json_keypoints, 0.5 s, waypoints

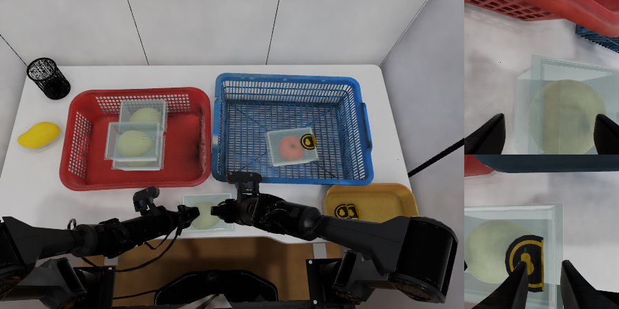R 164 -54 101, 26 28 -93, 2 -96 -28, 25. L 162 69 66, 37 -59 -72, 4 -77 64, 65. Camera -21 -21 902, 39 -4 -92, -3 -100 3
{"right": {"points": [132.7, -86.7, 211.7, 163.6, -32.2, 106.9, 164.3, -75.0, 94.4]}, "left": {"points": [118.0, 138.8, 152.4, 164.0, 35.9, 93.2, 160.7, 101.2, 38.5]}}

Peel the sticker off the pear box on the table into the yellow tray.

{"right": {"points": [133.7, -82.2, 199.6, 165.1, -31.8, 94.3, 166.0, -59.8, 85.3]}, "left": {"points": [119.6, 132.8, 146.6, 165.0, 29.2, 88.6, 161.9, 92.9, 33.6]}}
